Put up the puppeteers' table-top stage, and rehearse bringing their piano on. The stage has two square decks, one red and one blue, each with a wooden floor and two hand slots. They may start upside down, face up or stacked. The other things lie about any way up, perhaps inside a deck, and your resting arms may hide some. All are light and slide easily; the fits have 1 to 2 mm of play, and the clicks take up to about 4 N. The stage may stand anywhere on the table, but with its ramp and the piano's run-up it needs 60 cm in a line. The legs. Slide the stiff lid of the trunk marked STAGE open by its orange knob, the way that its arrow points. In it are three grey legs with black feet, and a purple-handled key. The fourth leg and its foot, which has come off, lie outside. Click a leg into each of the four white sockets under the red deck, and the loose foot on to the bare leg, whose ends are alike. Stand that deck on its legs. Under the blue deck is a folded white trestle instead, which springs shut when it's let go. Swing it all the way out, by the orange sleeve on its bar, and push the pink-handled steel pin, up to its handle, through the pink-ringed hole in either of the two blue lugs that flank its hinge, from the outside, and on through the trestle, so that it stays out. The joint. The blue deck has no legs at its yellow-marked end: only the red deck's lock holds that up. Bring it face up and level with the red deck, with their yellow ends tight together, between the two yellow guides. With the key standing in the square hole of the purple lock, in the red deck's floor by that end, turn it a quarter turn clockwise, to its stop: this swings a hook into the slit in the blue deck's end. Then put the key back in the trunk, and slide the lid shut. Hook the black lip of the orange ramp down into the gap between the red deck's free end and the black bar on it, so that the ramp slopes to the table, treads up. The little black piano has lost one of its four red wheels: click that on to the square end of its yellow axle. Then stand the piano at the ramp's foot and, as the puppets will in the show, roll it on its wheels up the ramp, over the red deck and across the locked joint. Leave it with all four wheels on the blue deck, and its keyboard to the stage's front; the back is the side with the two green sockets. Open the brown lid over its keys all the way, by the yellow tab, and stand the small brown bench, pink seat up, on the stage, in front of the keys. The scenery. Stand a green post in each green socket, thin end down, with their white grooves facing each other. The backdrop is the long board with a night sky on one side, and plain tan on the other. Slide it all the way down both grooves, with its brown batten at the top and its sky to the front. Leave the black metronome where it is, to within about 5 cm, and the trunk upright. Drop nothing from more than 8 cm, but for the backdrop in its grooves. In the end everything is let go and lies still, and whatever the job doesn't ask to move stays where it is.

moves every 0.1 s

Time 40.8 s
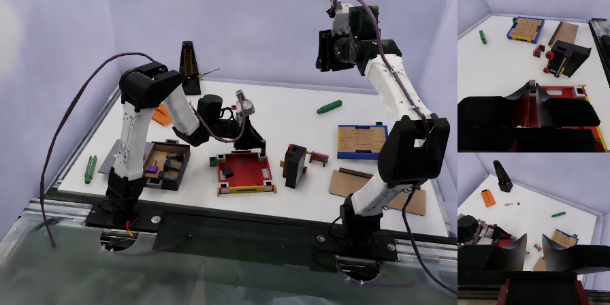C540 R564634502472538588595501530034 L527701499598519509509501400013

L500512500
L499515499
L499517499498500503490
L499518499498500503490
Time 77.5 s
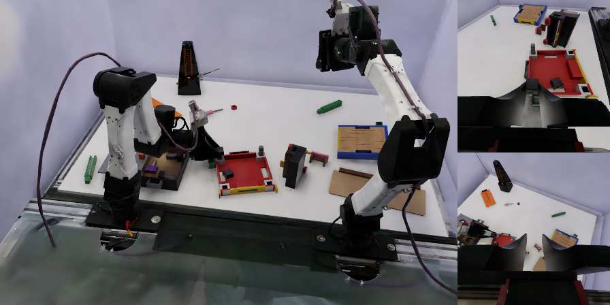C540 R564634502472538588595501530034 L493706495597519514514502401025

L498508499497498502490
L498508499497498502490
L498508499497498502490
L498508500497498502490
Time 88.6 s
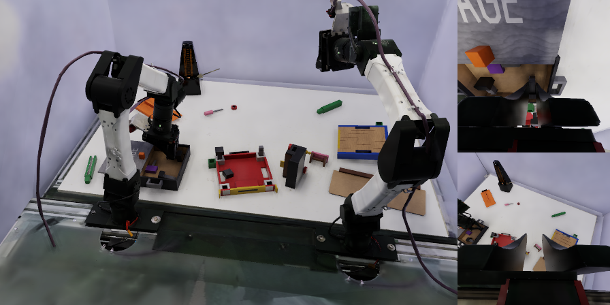C540 R564634502472538588595501530034 L453716499485599501515501599013

L500464501
L501447504
L507440524503499499490
L510443535
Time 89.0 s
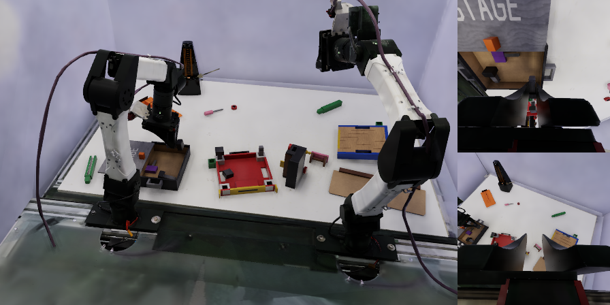C540 R564634502472538588595501530034 L454703503486599504515498599013

L512462540
L511481539496498501490
L508495533494498502490
L509499535495498501490
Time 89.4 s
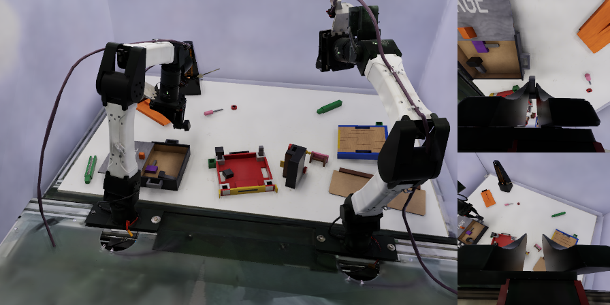C540 R564634502472538588595501530034 L458697515486599503514499599013

L510500539498498501490
L511502540
L509513535
L508521531499497500490
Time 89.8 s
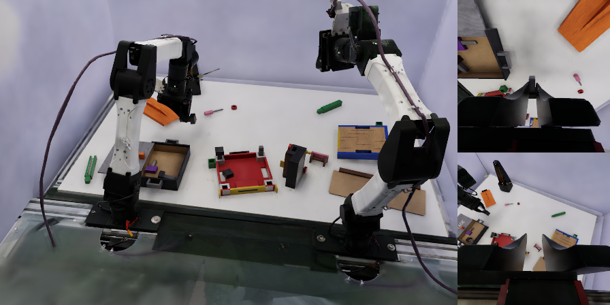C540 R564634502472538588595501530034 L462700527485599501514501599013

L506525526
L505525522501497499490
L504522519503497499490
L503518516504497498490
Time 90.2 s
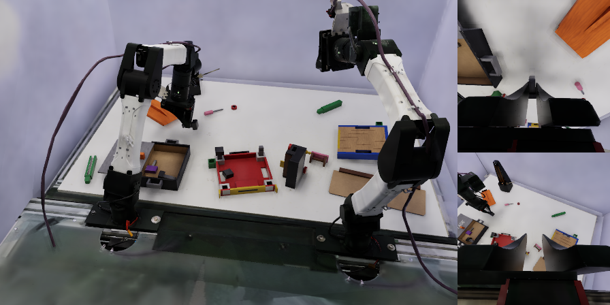C540 R564634502472538588595501530034 L463708531485599499514503599013

L502518512504497499490
L501520508502497499490
L501518507501497499490
L501516508502497499490
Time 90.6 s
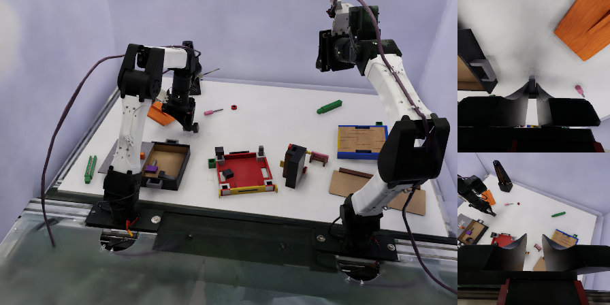C540 R564634502472538588595501530034 L463712532485599500514502599013

L501514507502497499490
L500514506
L500513506
L500511507
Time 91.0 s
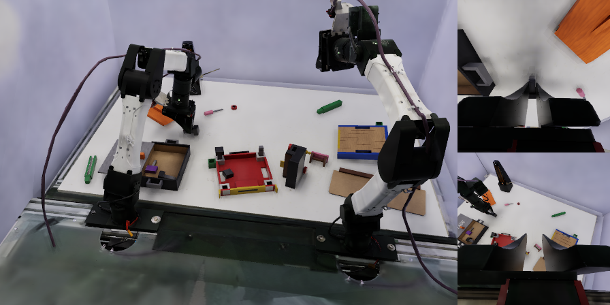C540 R564634502472538588595501530034 L464715532486599501514501599013

L500509506
L500507505
L500506505
L500505504
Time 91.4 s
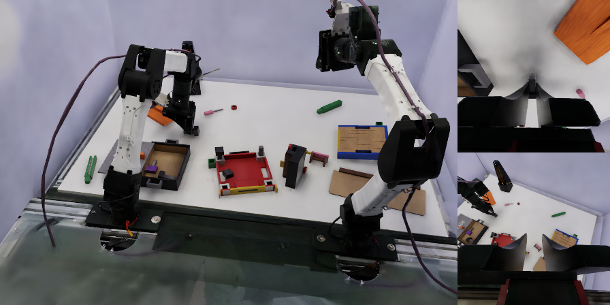C540 R564634502472538588595501530034 L464716533486599501514501599013

L500505504
L500504503
L500502503
L500500503
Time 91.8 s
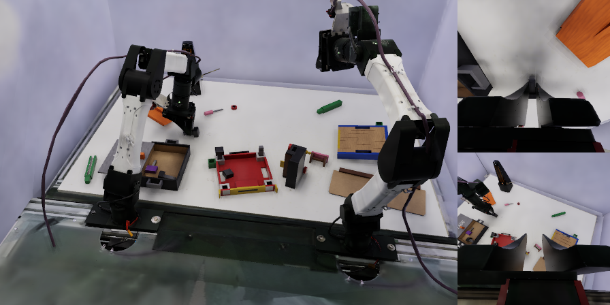C540 R564634502472538588595501530034 L463717533486599500512501599013

L500500503
L500500503
L500500502
L500500502
L500500502
L500500502
L500500502
L500500502
L500500502
L500500502500501501538
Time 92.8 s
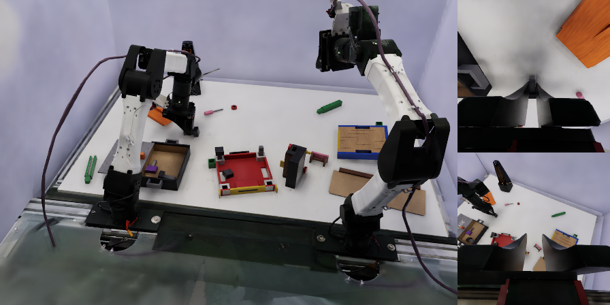C540 R564634502472538588595501530034 L463717533486599500511501599015

L500500502500501501538
L500500501500501501533
L500496499
L499495498
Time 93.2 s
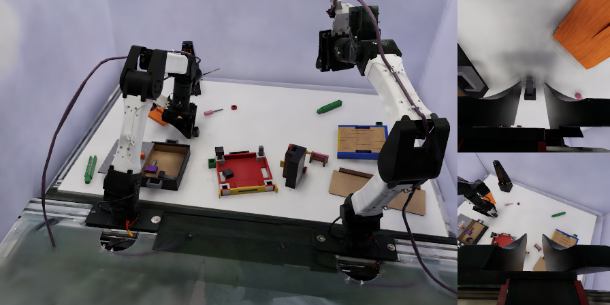C540 R564634502472538588595501530034 L464718534486599501511501599050

L499495498
L499495498
L501486496
L503477495500500500500
L505466495500503499500
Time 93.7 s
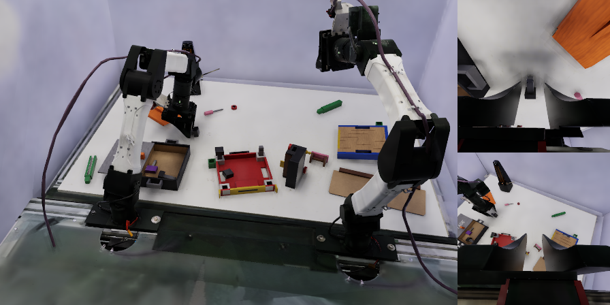C540 R564634502472538588595501530034 L464717534485599500511501599050

L505458495500505499500
L505464494498513499500
L504472492497520499500
L503481490495526499500
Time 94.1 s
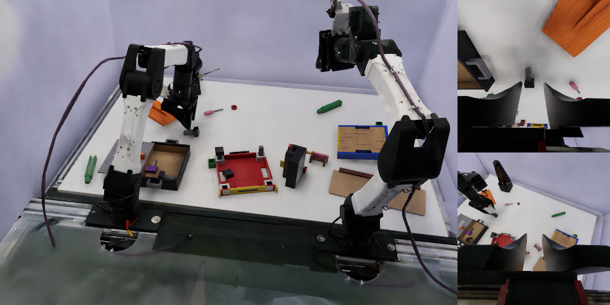C540 R564634502472538588595501530034 L464709536486599502517501599050

L503487490494530498500
L504489492494531498500
L505494492494532498500
L505499491493532498500
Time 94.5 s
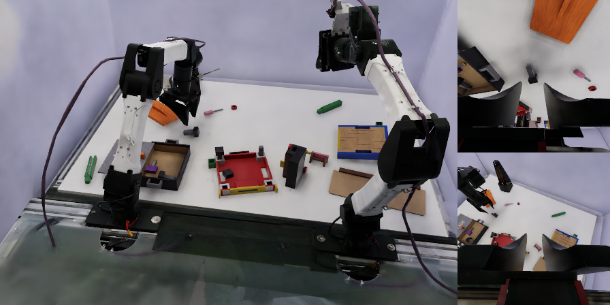C540 R564634502472538588595501530034 L464705535486599503544503590050

L505503491492532498500
L506505491491533498500
L507505492492533498500
L508504492492533498500
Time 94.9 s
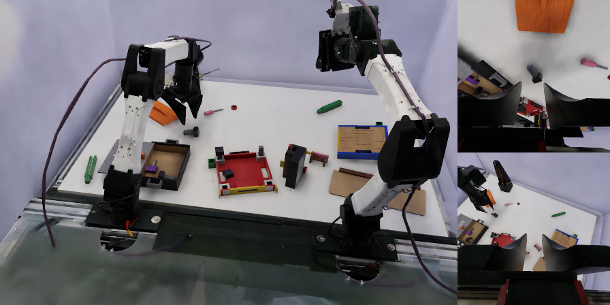C540 R564634502472538588595501530034 L464705535487599503564506576050

L509504492492533498500
L510504493492533497500
L509505492492533497500
L509505492492533497500
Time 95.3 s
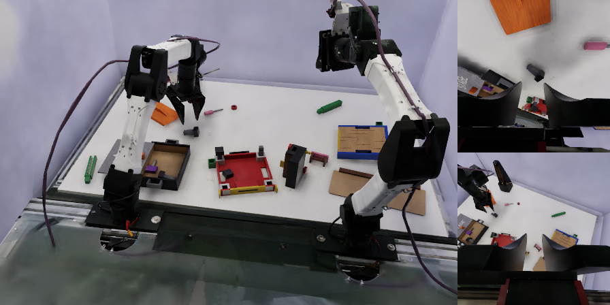C540 R564634502472538588595501530034 L465705535488599502585509552050

L509504493493533498500
L510504494494533497500
L510505493494533497500
L510505494493533497500
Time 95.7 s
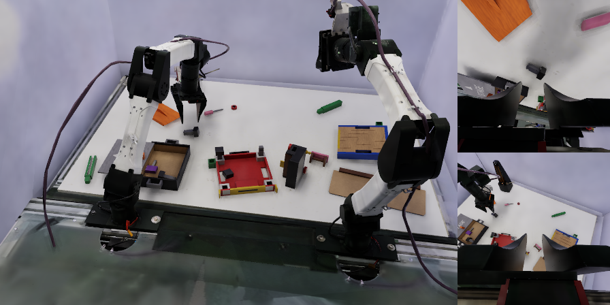C540 R564634502472538588595501530034 L466705534488599502596511526050

L510506495494532497500
L510506496494532497500
L510506494494533497500
L510506495494533497500
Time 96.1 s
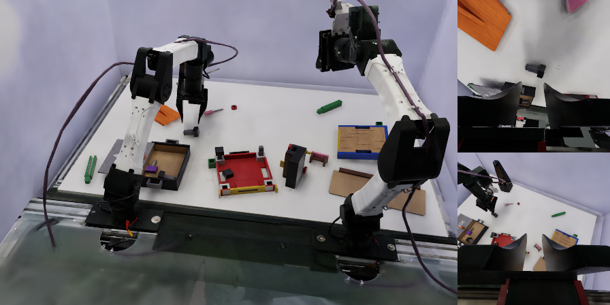C540 R564634502472538588595501530034 L467705534489599501599511502050

L511506496494533497500
L511506496494533497500
L511507497495533497500
L510507496495532497500
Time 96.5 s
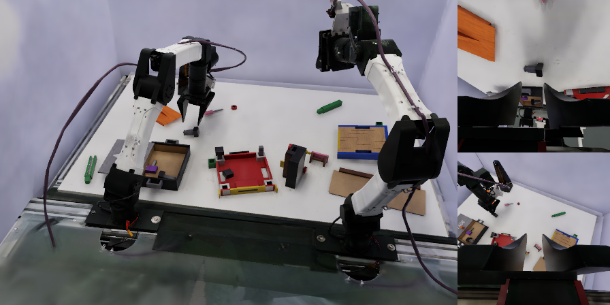C540 R564634502472538588595501530034 L468705534490599501596510473050

L510507496495532497500
L510507496495532497500
L510507496495533497500
L510508496495533497500
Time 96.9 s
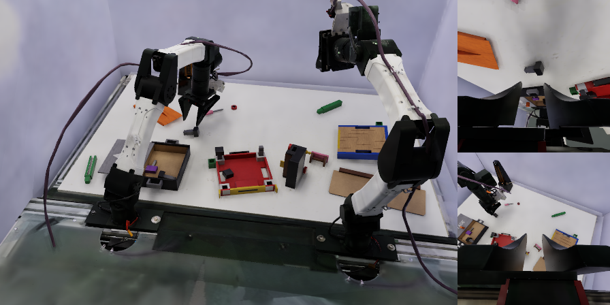C540 R564634502472538588595501530034 L469705533490599502583510445050

L510509496495533496500
L510510496495533496500
L509510496495533496500
L510509497496533496500
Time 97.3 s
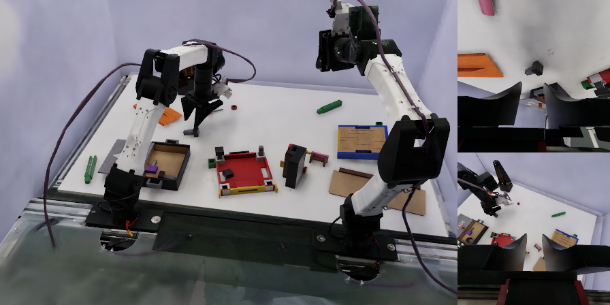C540 R564634502472538588595501530034 L469707533490599500564507424050

L511508497497533495500
L511506498497533495500
L511504498498533494500
L511500499499533494500
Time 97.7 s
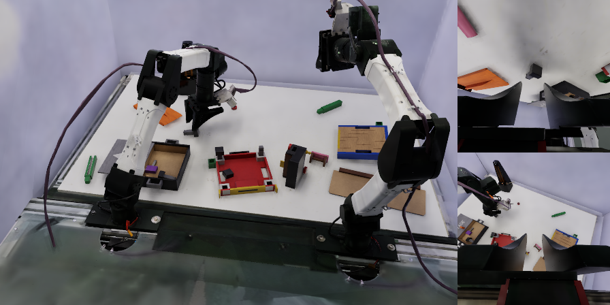C540 R564634502472538588595501530034 L469709533490599499544503410050

L511498499499533493500
L512494499500533493500
L512491500501533492500
L512491499501533492500
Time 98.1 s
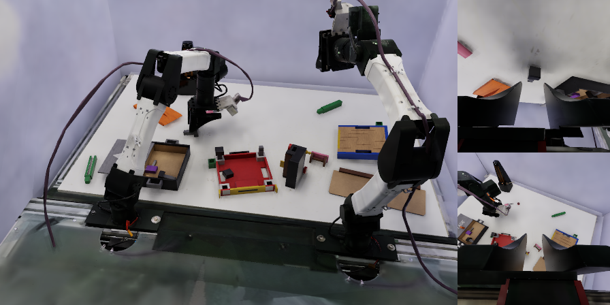C540 R564634502472538588595501530034 L469711533490600498514500401050

L512492499501533492500
L512493500501525493500
L512493499501517493500
L513493499501510493500
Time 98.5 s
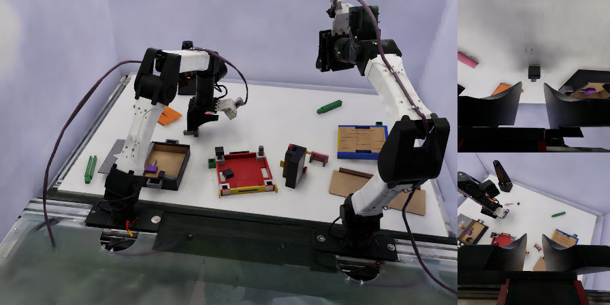C540 R564634502472538588595501530034 L469711533492600500494499400050

L512493497501507494500
L511493496501505494500
L511493496501504494500
L510493496501503495500
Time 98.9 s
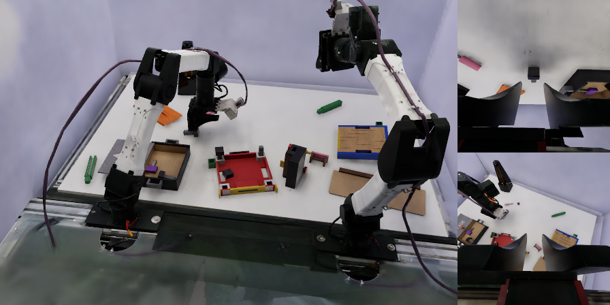C540 R564634502472538588595501530034 L470710533494600500490500401050

L507495498500502496500
L504499499
L500503499
L499503499
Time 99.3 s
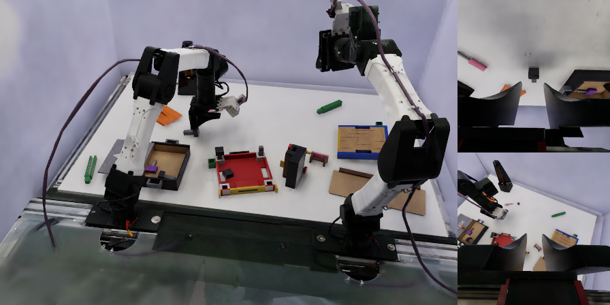C540 R564634502472538588595501530034 L472709532498600501488501401050

L498503500
L498503500
L498503500
L498503500
L498503500
L498503500
L499503500
L499510499500498501500
L500515498
L499517498
L499518499
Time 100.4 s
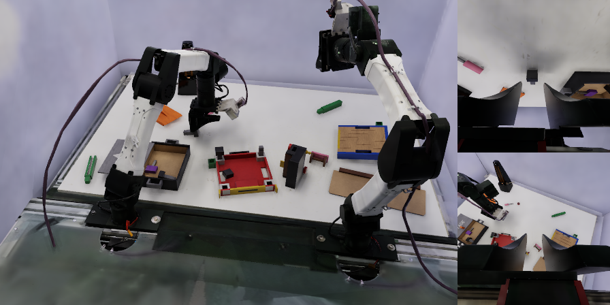C540 R564634502472538588595501530034 L472711532498600500488500401050

L500516501
L500517501
L500517500
L500515500
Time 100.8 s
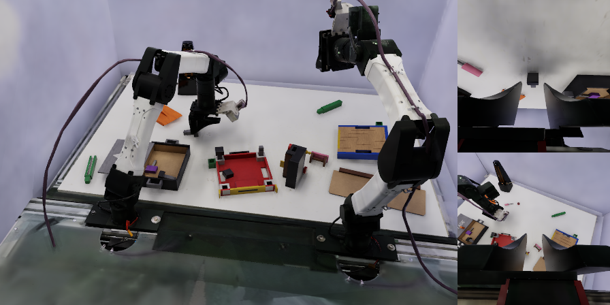C540 R564634502472538588595501530034 L472713532498600501488501401050

L499516499
L499517499
L499517499
L499514499
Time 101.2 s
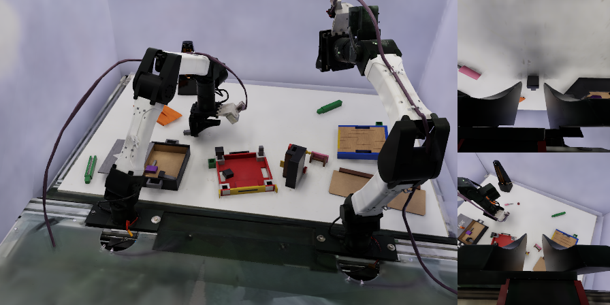C540 R564634502472538588595501530034 L472715532498600501488501401050

L499512499
L499510498
L499509498
L498509498
